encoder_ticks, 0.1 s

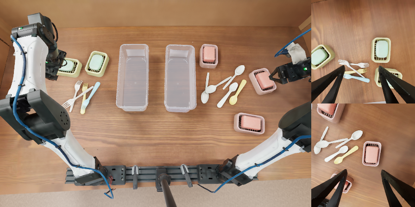R joints -36 121 115 -75 -15 -55, 377 -484 163, 26 12 -96, 33 -94 -2, 76. L joints 14 121 112 -71 -23 -62, 410 433 161, 4 41 -91, 99 -16 -2, 75. Camera 63 26 786, 30 -1 -95, -1 -100 0
1634,3421,3352,1194,1881,1421,76,2210,3427,3322,1237,1790,1340,75

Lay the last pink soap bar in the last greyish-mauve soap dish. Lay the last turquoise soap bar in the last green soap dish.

1632,3396,3339,1195,1880,1419,76,2204,3396,3298,1228,1794,1331,76
